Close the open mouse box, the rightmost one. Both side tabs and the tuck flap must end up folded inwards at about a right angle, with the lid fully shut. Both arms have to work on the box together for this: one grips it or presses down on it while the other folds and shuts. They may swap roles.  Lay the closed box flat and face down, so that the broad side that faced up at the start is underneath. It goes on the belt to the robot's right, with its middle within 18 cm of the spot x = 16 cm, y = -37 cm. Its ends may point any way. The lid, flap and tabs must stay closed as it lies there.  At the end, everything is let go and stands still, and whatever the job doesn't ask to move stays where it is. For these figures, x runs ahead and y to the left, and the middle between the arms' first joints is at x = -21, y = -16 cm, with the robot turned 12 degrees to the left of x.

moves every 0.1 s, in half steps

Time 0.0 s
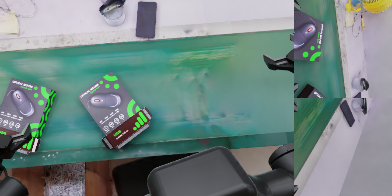C580 R599722339449558564578500562107e617708224 L394722277507558581600501490107e447714177

R500500500500500500460 L500500500500500500460
R500498500500500500460 L500498500500500500460
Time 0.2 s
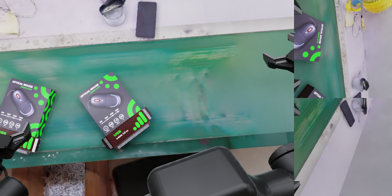C580 R599722339449558564578500562089e617708224 L394722277507558581600501490090e447714177

R500498500500500500460 L500498500500500500460
R500500500500500500460 L500498500500500500460
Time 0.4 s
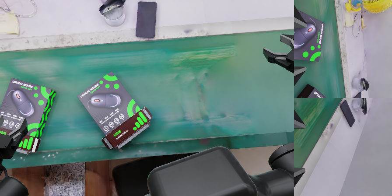C580 R599722339449558564578500562061e617708224 L394723277507558581600501490061e447714177

R500500500500500500460 L500498500500500500460
R500498500500500500460 L500498500500500500460
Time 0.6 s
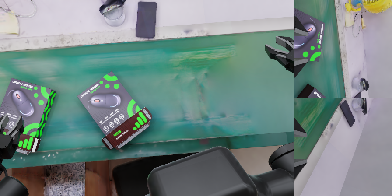C580 R599722339449558564578500562032e617708224 L394722277507558581600501490032e447714177

R500498500500500500462 L500498500500500500462
R500500500500500500475 L500500500500500500475
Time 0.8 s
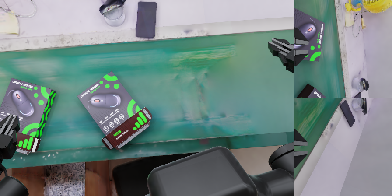C580 R599722338449558564578500562005e617708224 L394722276507558581600501490005e447713177

R500500500500500500492 L500500500500500500491
hold
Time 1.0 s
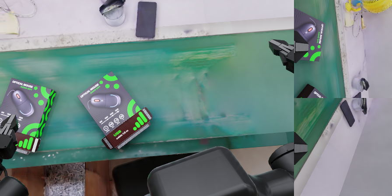C580 R599722338449558564578500562000e617708224 L394722276507558581600501490000e447713177

hold
R494502500e499500502
R475506505499496502500e498504508
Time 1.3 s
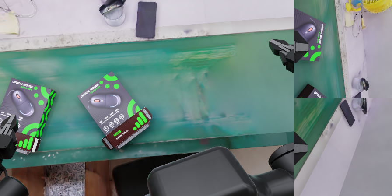C580 R598722339449558564578500563000e617708224 L394722276507558581600501490000e447713177

R449514507497490503500e493508517
R423520511496484505500e488512525
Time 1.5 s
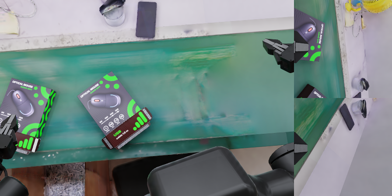C580 R592723340446558561575501566000e616709226 L394722276507558581600501490000e447713177

R398524509496480507500e484514531
R378524507495476509500e480516536
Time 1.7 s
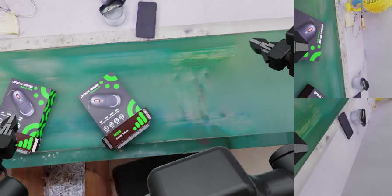C580 R581725340440557556570504571000e614710229 L394722276507558581600501490000e447713177

R360524503496472507500e476516543
R348524497496470505500e473516546
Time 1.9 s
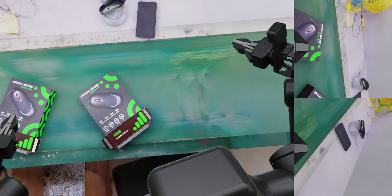C580 R567728341433556549562507578000e612712234 L394722276507558581600501490000e447713177

R335522485496466505500e471514550
R330518473497464503500e469512551
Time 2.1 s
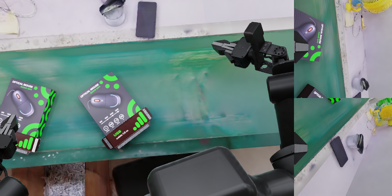C580 R550730339427556540553509585000e609713238 L394722276507558581600501490000e447713177

R328516461497462501500e468510555
R329516449498460499500e465508556
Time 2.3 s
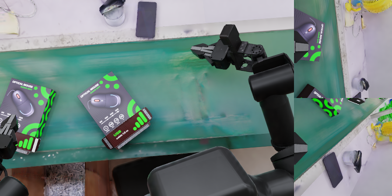C580 R533731334422556529540509591000e606714244 L394722276507558581600501490000e447713177

R337516437499458496500e466506554
R349516426502458494500e466502552
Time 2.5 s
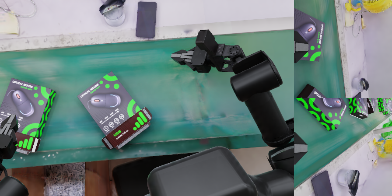C580 R517733328420557517527509596000e602715249 L394722276507558581600501490000e447713177

R363516418502460492500e469500551
R378520415503462490500e470498547
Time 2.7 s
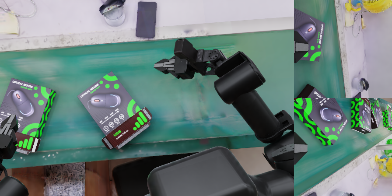C580 R503735319420559507514507599000e599715254 L394722276507558581600501490000e447713177

R395522414506462489500e471496545
R414526414506464487500e474494540
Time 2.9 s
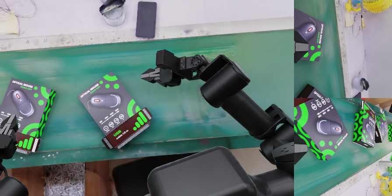C580 R493737311422562498501505600000e597714258 L394722276507558581600501490000e447713177

R432528417506468487500e478494535
R446528426506472489500e482494530
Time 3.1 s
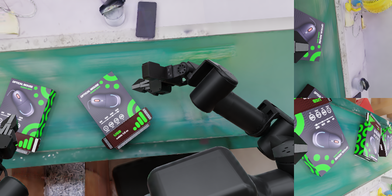C580 R487740302425566491490503599000e595714261 L394722276507558581600501490000e447713177

R461528437506478489500e485494527
R474524452506482489500e489494522
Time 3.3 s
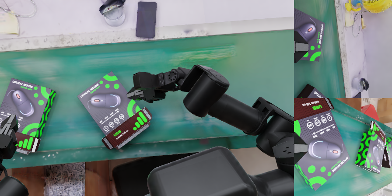C580 R483742297428569487483501598000e593713264 L394722276507558581600501490000e447713177

R482518465504486493500e491496516
R490512478503492497500e495498509
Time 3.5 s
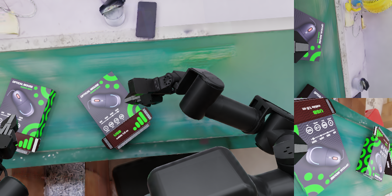C580 R482744293430570485479500598000e592713265 L394722276507558581600501490000e447713177

R497506491e499500502
hold
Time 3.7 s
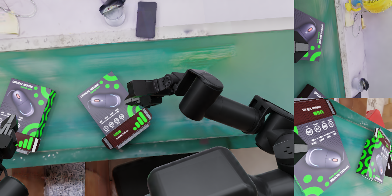C580 R482744293431571485478500598000e592713265 L394722276507558581600501490000e447713177

hold
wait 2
L508504501499504504500e495494490
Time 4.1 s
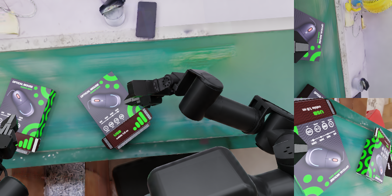C580 R482744293431571485478500598000e592713265 L394722277507558581599502490000e447713177

L532518504491518514500e484480465
L575542503483536522500e470458438
